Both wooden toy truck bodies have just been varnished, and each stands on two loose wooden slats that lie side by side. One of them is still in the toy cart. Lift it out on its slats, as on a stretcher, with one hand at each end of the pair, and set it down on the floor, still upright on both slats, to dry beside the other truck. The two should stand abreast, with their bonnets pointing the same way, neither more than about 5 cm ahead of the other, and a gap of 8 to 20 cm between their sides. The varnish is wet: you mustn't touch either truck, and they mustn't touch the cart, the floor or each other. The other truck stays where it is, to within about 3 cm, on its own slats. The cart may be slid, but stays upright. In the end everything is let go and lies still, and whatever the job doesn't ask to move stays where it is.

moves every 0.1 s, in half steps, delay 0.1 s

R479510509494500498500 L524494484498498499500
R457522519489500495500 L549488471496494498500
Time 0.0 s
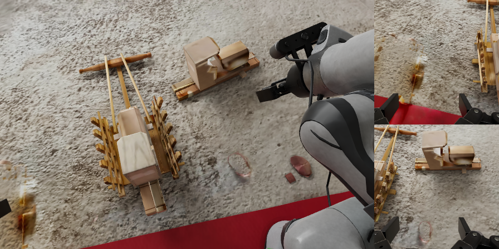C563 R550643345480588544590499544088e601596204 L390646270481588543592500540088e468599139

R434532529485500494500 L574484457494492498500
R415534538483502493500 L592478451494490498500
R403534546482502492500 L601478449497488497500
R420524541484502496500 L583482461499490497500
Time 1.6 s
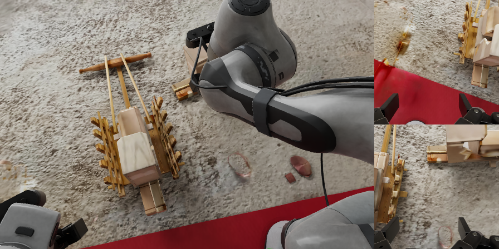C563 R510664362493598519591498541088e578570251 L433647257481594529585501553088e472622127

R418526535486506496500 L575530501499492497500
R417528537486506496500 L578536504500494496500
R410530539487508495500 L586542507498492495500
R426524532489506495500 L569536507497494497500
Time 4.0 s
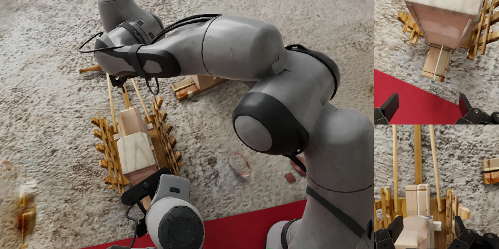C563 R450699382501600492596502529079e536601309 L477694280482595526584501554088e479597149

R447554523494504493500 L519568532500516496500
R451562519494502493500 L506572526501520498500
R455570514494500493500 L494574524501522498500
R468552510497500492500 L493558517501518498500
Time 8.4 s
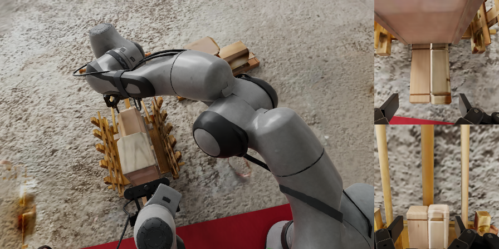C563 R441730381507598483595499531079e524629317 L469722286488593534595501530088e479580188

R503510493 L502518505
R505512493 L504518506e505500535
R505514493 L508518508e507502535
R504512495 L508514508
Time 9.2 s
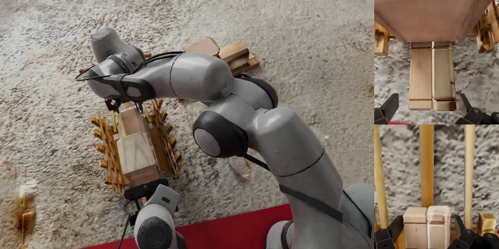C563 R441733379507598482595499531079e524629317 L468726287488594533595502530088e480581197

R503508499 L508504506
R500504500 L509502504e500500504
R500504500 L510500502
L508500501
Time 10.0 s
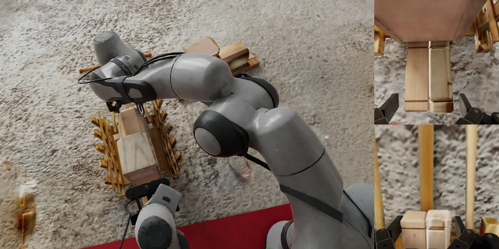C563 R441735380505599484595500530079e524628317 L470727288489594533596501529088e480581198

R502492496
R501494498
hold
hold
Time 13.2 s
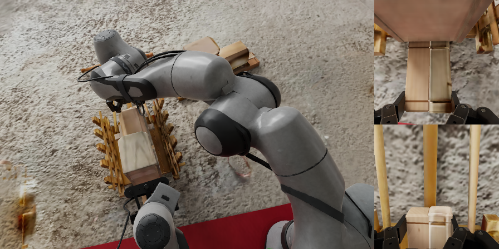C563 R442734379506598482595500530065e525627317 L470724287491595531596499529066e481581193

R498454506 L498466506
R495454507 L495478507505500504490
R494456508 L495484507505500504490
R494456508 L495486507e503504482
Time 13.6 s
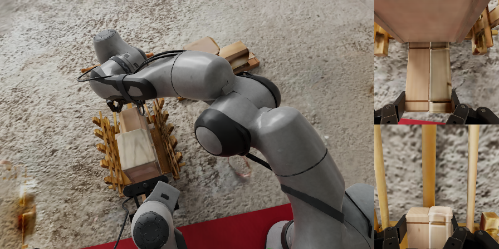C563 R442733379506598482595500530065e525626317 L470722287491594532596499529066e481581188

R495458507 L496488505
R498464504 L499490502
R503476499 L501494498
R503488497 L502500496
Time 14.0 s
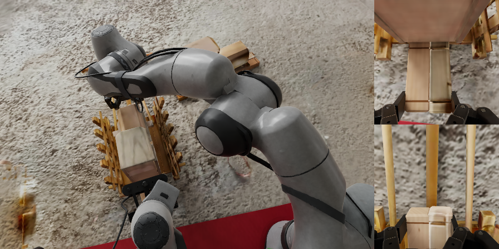C563 R441727380505599484595500530065e525625317 L469720288490594534595500530066e481582186

R506500496 L502504494
R506508496 L500506494
R506508496 L500504496
R505508498 L500504496
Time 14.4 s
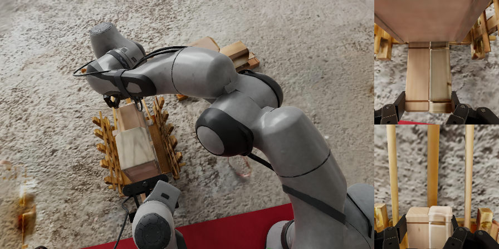C563 R441727379505598483595500530065e525624316 L470720288490594534595500530066e481582185

R504506500 L499504497
R502504501
hold
L496502500
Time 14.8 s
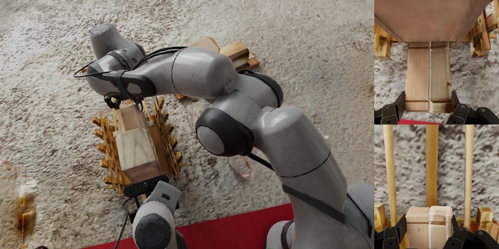C563 R441728379506598483595499530065e525624316 L470720288490594533595500530066e481582185

L495500502
L495500502
L495500502
R498476506 L494478504
R499454508 L495456507
R498416510 L494416510
R495384511 L497386512
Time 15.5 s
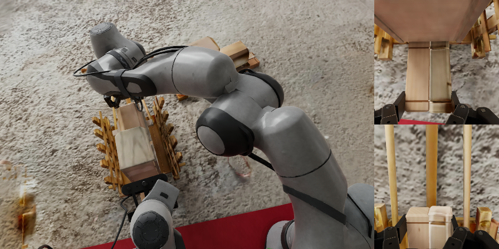C563 R441723381505599485596499529065e526621316 L468715289491595531596500528066e480583178

R518364514498506499490 L500364511504504502490
R541356517497512501490 L500354511506512502490
R575370523496522500490 L502362510506522502490
R605386524494530500490 L503374508506530502490
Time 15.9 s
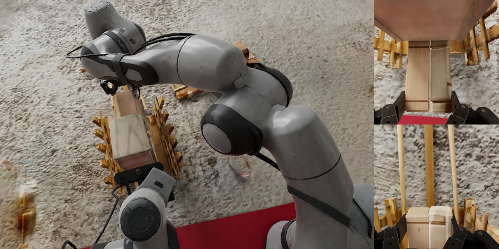C563 R446702385503599486597500522065e531612314 L467698291492594533598501522066e479587165

R613414521494532498490 L505396509504532500490
R610434516494532498490 L507414509503530499490
R601448512496528498490 L506428507503528499490e493518465
R572468504496520498490 L505446504501520498490e498516473
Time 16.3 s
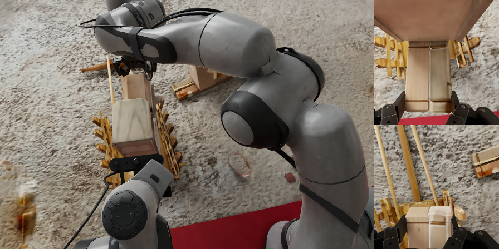C563 R461691390501599485600500507065e538602312 L467687293497594535600501506066e477589158

R568470502498520499490 L501450507501518498490
R568468502498520499490 L501448509501520498490
R578462506498524499490 L498442514501524498490
R563468505500520500490 L499448513501518498490
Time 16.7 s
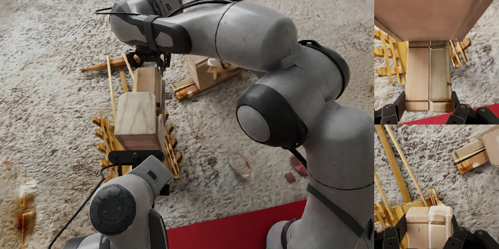C563 R470687391500599484600500497065e543596310 L467683294500594535600501497066e476589158

R567466506500520500490 L501448518503520499490
R571468506500522500490 L502450522503520499490
R581466508500524500490 L500448526502524496490
R564474507500520500490 L502454522502520496490
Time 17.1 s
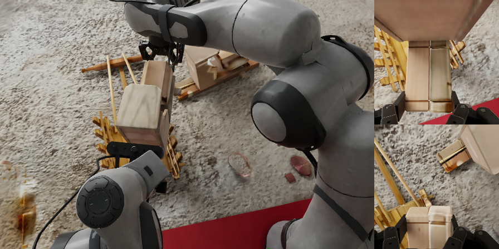C563 R482681393498599485599500485065e549590306 L466678297504593536599502484066e474587159

R569474507500522500490 L501454529502520496490
R572474508500522500490 L501454533502522496490
R580472510500526500490 L500452537502524496490
R562476508500520500490 L500456532500520496490
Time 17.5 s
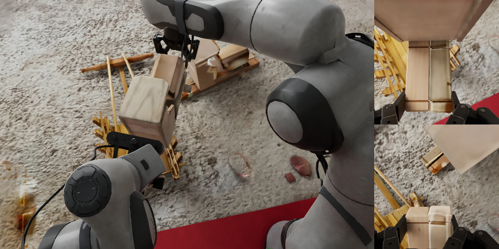C563 R491678394497599485597500475065e554586303 L467675300508593535597502474066e472584162

R565478510500522500490 L501460539500520496490
R570480509502522501490 L499462543500522496490
R578480511502526501490 L501462550502526496490
R562484508502520501490 L499466543500520496490
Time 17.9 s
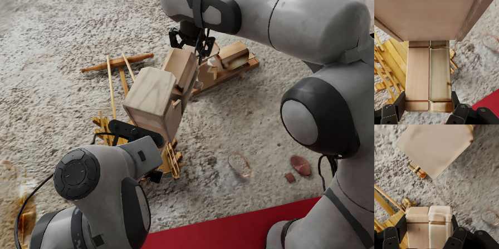C563 R504674395495599486592499462065e559582299 L467672306513593534592502461066e468580168

R565486510502522501490 L502470548502522496490
R569490511502522501490 L504474554502522496490
R577492513502526501490 L505476561502526496490
R559492514502520501490 L504478554502520496490
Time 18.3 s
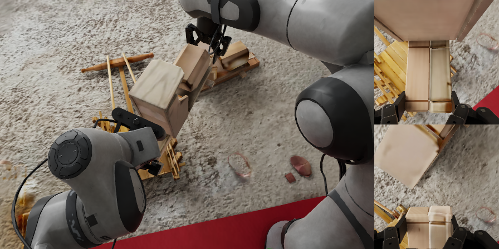C563 R516673396494599486587499451065e563579295 L468671311517593532587501450066e465576176

R562496513504520500490 L509484558502520496490
R566502514504520500490 L511492561502520496490
R574506515504522500490 L515496567502522494490
R557504515504518502490 L513494557502518494490
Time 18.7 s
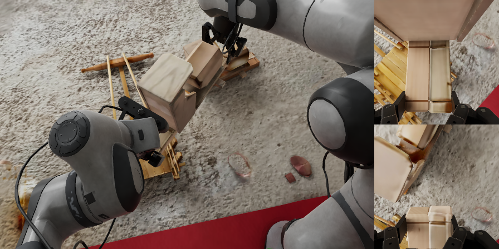C563 R526674396493599487582498442065e566577293 L470672317520593530582501442066e461573184

R560508516504518502490 L518500562502518494490
R564514518504516502490 L524506562504516495490
R572518519504518502490 L531512567504518495490
R555514519504514502490 L526506556502514496490
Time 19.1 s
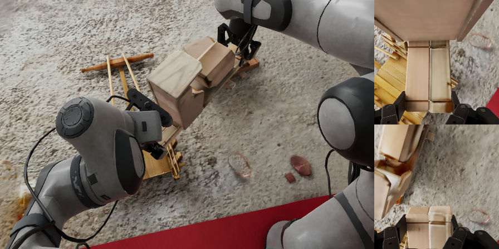C563 R537677396492599489575498434065e568576291 L474675323524593528575501434066e456571194

R558518517504514502490 L529510555502514496490
R560522518504514502490 L533514557502514496490
R567526517504514500490 L538520559502514494490
R551518517504510500490 L531514550502510494490
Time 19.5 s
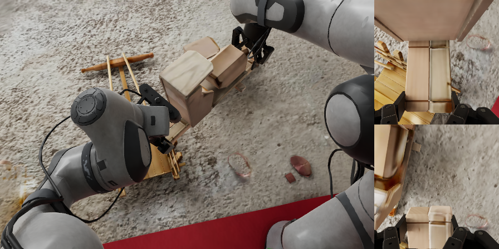C563 R549681396492599489569498428065e571575290 L479680329526593526569501428066e451571204

R553522518504510500490 L538516550502510494490
R557524519504510500490 L541520552502510494490
R565530521504510500490 L549524553502510494490
R552522521504506502490 L542516545502506496490
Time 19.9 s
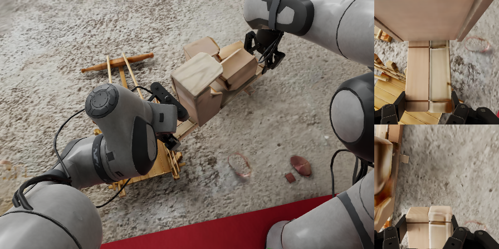C563 R559686396492599490564498423065e573575290 L484685334529593525564501423066e445572214

R554526520504506502490 L546520545502506496490
R557530524504506502490 L551524545502506496490
R564538522504506502490 L558530548500506496490
R548530524 L547522539500502494490
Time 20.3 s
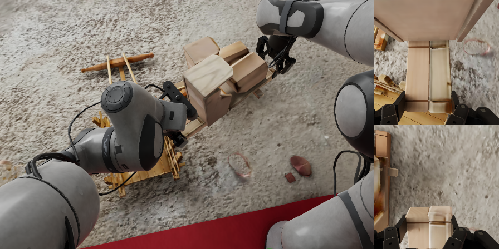C563 R569691395491599492559499419065e575575290 L491690338530592524559502419066e440574224

R550536525502502501490 L550528540500502494490
R549540529502502501490 L552532541500502496490
R557548530504502502490 L557538545500502496490
R544540529 L549528540
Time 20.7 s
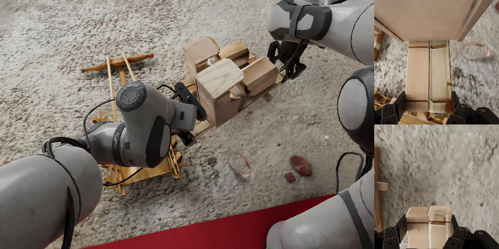C563 R579696394491599493554499416065e576576292 L498696342532592522554502416066e436579233

R548544531502500501490 L551534539498500495490
R550546531504500502490 L552536541500500496490
R555552534504502502490 L560542544499502497490
R543544533 L549532538
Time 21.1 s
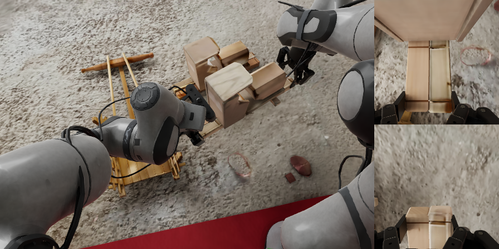C563 R589703394491599493550498414065e578577295 L505703345534592521550501414066e436584242

R545550532504500502490 L551538539499500497490
R546554534504500502490 L553544539499500497490
R550562536504500502490 L557552541499500497490
R539550536 L548540535
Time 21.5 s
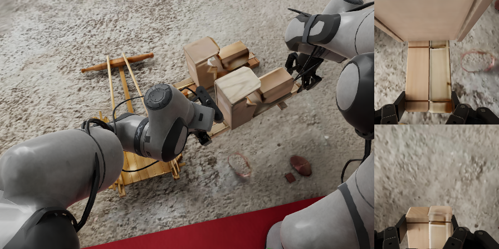C563 R599711393491599493546498411065e579580300 L513712348535592519546501411066e438591251

R536560534504498502490 L547550533
R532568537 L543558533499496497490
R531576539504496502490 L543566533499496497490
R523564538 L536552528
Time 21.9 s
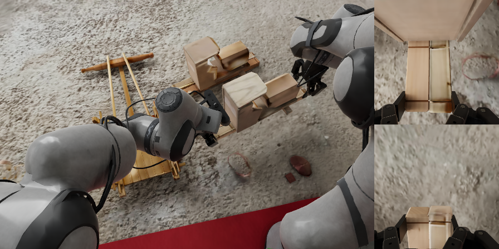C563 R605719393492599494544498410065e581583304 L518720350536591519544501410066e441597257

R513566538502494501490 L527554524497494497490
R502562542503492503490 L519548523498492499490
R493558543503492503490 L510542522498492499490
R489554543503492503490 L507538520498492499490
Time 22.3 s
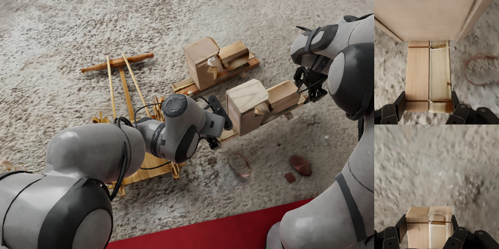C563 R609728392492600494542498409065e581587310 L521730351537591518542501409066e443604262

R487546542503492503490 L506530518498492499490
R487540542503490503490 L506524518498490499490
R485534541505490504490 L504518517500490500490
R486530540505492504490 L504514517500490500490
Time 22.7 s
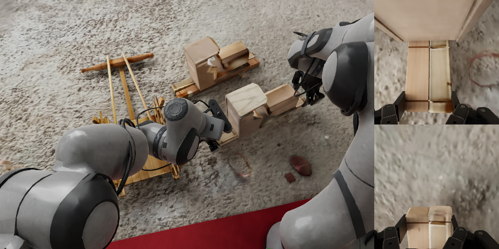C563 R609733393493600494542497409065e582589313 L521735352537591518542500409066e444607265

R484530539504492506490 L503512514500492500490
R485530537502492505490 L501510513498492499490
R483528536502492505490 L501510513498492499490
R482524538502492505490 L501504513498492499490
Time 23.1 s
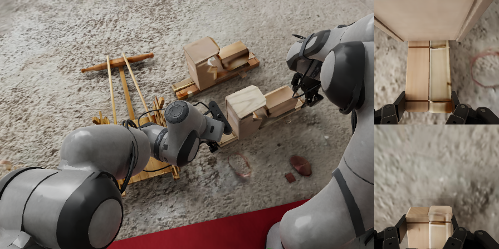C563 R609735393493600494542497409065e582590314 L521737352537591518542500409066e444609266

R482518538502492505490 L501500513498492499490
R482514538504492506490 L501496513500492500490
R483512536504492506490 L501492513500492500490
R483510536504492506490 L501492513500492500490
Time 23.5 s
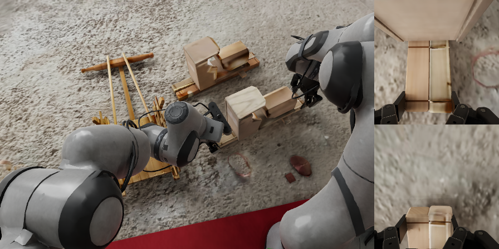C563 R609736393493600494542498409065e582591315 L521738352537591518542500409066e444610266

R484510534502492505490 L502492512498492499490
R484510532503492503490 L502492510498492499490
R488508523501492503490 L505494504498492499490
R492506514 L504494500498494499490
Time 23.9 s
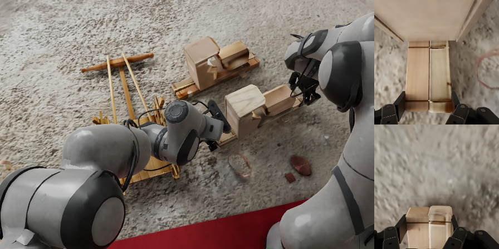C563 R608737397491600495545500411065e582593317 L521738354536591519545501411066e445610266

R494502504 L506496496
R497498497 L504496495
R497496492 L502496496
R497496492 L499496497
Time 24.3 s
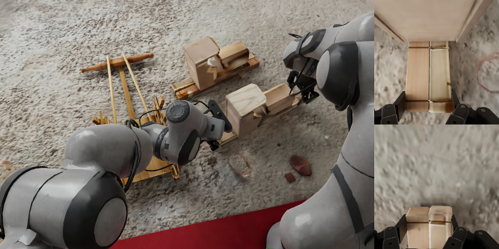C563 R608738398492600496546500411064e582594318 L522738354536591519546500411066e445610266

R495496491 L499496497
R495500491 L498500499
R495504491 L498504499
R495508491 L498508499
R495512491 L498512499
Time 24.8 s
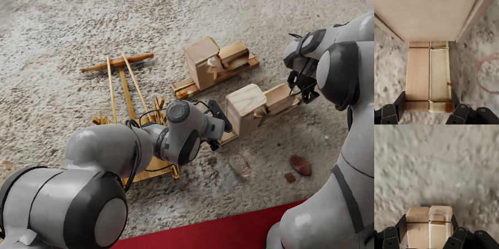C563 R608738398491600495546500411064e582594318 L522738354536591519546500411066e446610266

R495514491 L498516499
R494518493 L498518499
R494520493 L497520501
R496520494 L497524501
R496520494 L498524504
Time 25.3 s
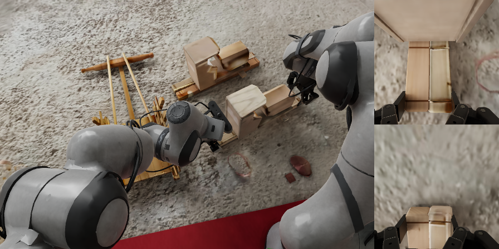C563 R607740398491599495546500411064e583595318 L521739353536592518546500411066e446610266

R498520495 L500526504
R497524497 L500528504
R500500500 L500500500500500500490
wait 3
R500500500500500500524 L500500500500500500523
R500500500500500500524 L500500500500500500523
